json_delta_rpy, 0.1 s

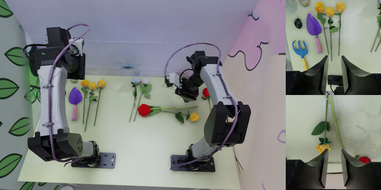R 274 -195 141, 2 33 -94, 99 -12 -2, 26. L 281 275 279, 55 3 -84, -1 -100 -4, 26. Camera -157 0 870, 52 1 -86, 3 -100 0

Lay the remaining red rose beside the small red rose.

{"right": {"position": {"x": 0.6, "y": 0.8, "z": -11.4}, "rotation": {"roll": -0.1, "pitch": -0.1, "yaw": 0.9}}, "left": {"position": {"x": 0.5, "y": 0.1, "z": -1.2}}}
